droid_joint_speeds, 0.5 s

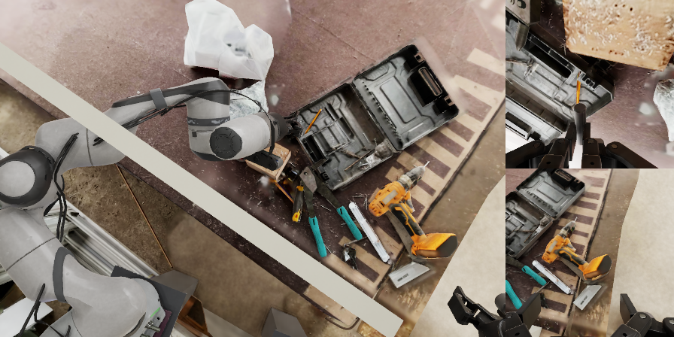R joints -13 -50 -23 -151 -3 128 -31, 349 -462 388, 48 1 -88, 0 -100 -1, 88. L joints -121 -80 98 -122 111 132 106, 635 21 130, 52 -30 -80, 9 95 -30, 12. Camera 292 2 1257, 16 6 -99, 36 -93 0

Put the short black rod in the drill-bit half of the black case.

[0.00, 0.00, 0.00, 0.00, 0.00, 0.00, 0.00, 0.00, -0.31, -0.07, 0.10, 0.36, -0.19, 0.24, 0.35, 1.00]
